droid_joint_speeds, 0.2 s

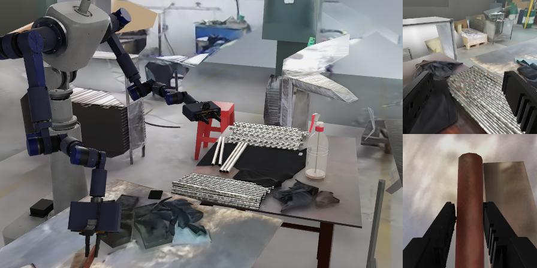R joints -50 77 131 -83 -18 71 36, 570 -799 50, 13 -56 -82, -97 -22 0, 20. L joints 28 96 -41 -66 -18 10 -2, 724 -23 233, 69 -71 -13, -72 -70 0, 52. Base. Camera 1221 -1812 850, -28 90 -34, 96 29 0

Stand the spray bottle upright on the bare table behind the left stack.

[-0.01, 0.00, 0.00, 0.00, -0.02, -0.02, 0.02, 1.00, 0.00, 0.00, 0.00, 0.00, 0.00, 0.00, 0.00, 0.39, 0.000, 0.000, 0.00]
